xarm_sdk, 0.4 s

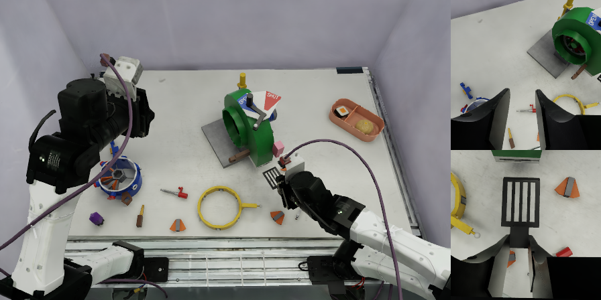R 207 -137 110, 72 35 -59, 45 -89 2, 21. L 268 211 413, 86 -30 -43, -33 -95 0, 31. Camera -165 18 971, 51 2 -86, -1 -100 -2
right.set_servo_cartesian([207.4, -137.0, 109.7, 178.0, -53.5, 28.5])
right.set_gripper_position(220)
left.set_servo_cartesian([267.6, 210.5, 413.1, 179.8, -64.8, -18.8])
left.set_gripper_position(323)

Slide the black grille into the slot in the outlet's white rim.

right.set_servo_cartesian([211.4, -129.8, 115.0, 179.5, -55.2, 27.8])
right.set_gripper_position(0)
left.set_servo_cartesian([264.5, 212.3, 416.2, 179.4, -64.8, -18.5])
left.set_gripper_position(326)
